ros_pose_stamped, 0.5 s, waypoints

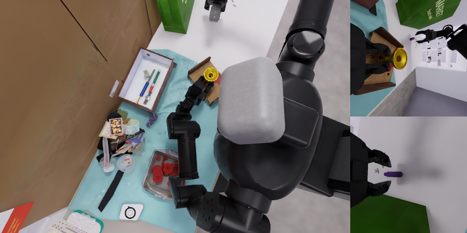R 319 -647 62, 6 -27 -96, 97 22 0, 51. L 192 -260 90, -21 -90 -39, -98 22 0, 20. Camera 199 141 1059, 7 -16 -98, -91 -41 0
right_pose: {position: {x: 0.3192, y: -0.6472, z: 0.0619}, orientation: {x: 0.616, y: 0.775, z: -0.089, w: 0.109}}
right_gripper: {position: 0.0509}
left_pose: {position: {x: 0.1924, y: -0.2604, z: 0.0900}, orientation: {x: 0.521, y: -0.651, z: 0.344, w: 0.432}}
left_gripper: {position: 0.0200}

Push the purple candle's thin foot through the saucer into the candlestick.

right_pose: {position: {x: 0.3203, y: -0.6547, z: 0.0310}, orientation: {x: 0.616, y: 0.775, z: -0.088, w: 0.108}}
right_gripper: {position: 0.0508}
left_pose: {position: {x: 0.1916, y: -0.2605, z: 0.0799}, orientation: {x: 0.521, y: -0.652, z: 0.344, w: 0.432}}
left_gripper: {position: 0.0000}
